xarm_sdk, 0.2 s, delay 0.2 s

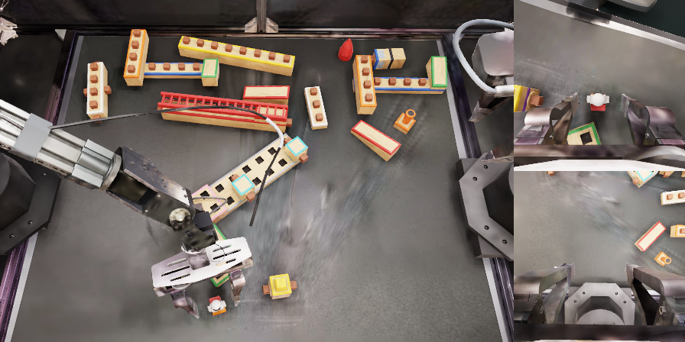R -4 -278 287, -1 31 -95, 100 2 -1, 54. L -180 70 29, -47 -16 -87, -33 94 1, 57. Camera -254 2 729, 41 0 -91, 1 -100 0
right.set_servo_cartesian([-3.9, -277.7, 287.3, -179.5, -17.8, 90.9])
right.set_gripper_position(671)
left.set_servo_cartesian([-180.1, 69.5, 28.9, 179.4, -30.0, -160.6])
left.set_gripper_position(708)

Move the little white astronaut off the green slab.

right.set_servo_cartesian([-3.7, -277.9, 287.4, -179.5, -17.8, 90.9])
right.set_gripper_position(665)
left.set_servo_cartesian([-180.3, 68.5, 29.4, 179.4, -30.0, -160.7])
left.set_gripper_position(0)
